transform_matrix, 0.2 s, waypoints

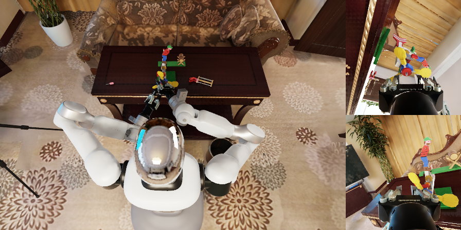R 555 63 188, 84 51 -19, 42 -83 -38, 26. L 541 63 107, 88 -42 23, -2 45 89, 41. Camera -162 -37 1054, 49 1 -87, 3 -100 1
right matrix: 0.348 0.418 0.839 0.555 -0.240 -0.826 0.511 0.063 0.906 -0.379 -0.187 0.188; gripper: 0.026
left matrix: 0.480 -0.020 0.877 0.541 0.787 0.452 -0.420 0.063 -0.388 0.892 0.233 0.107; gripper: 0.041

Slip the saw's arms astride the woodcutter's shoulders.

right matrix: 0.223 0.526 0.821 0.553 0.040 -0.846 0.531 0.039 0.974 -0.086 -0.210 0.184
left matrix: 0.471 -0.023 0.882 0.541 0.790 0.456 -0.410 0.063 -0.393 0.890 0.233 0.106; gripper: 0.044
